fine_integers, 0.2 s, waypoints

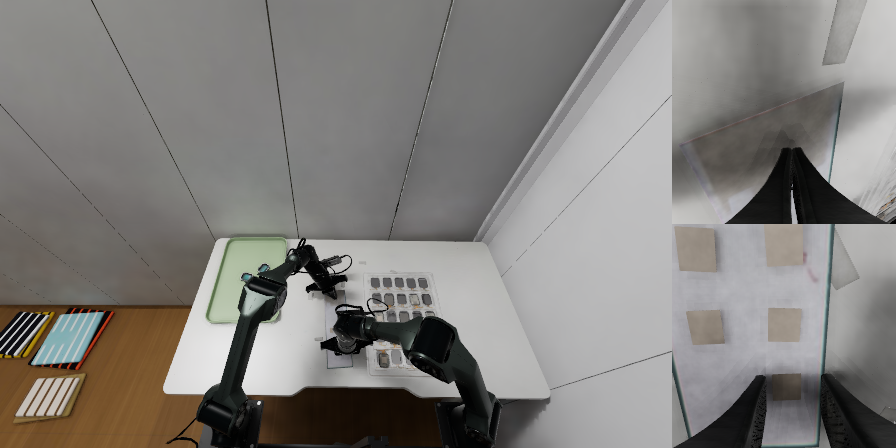R 197 7 14, 0 -2 -100, 9 -100 2, 30. L 389 47 17, -25 -47 -85, 6 -88 47, 0. Camera -78 52 977, 65 0 -76, 1 -100 1
19665,734,1446,31200,1344,-39,3037,38950,4687,1672,26269,-101,-3533,0

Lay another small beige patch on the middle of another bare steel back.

19560,1126,1219,31350,1312,-76,3002,38562,5238,400,26473,24,-3782,0
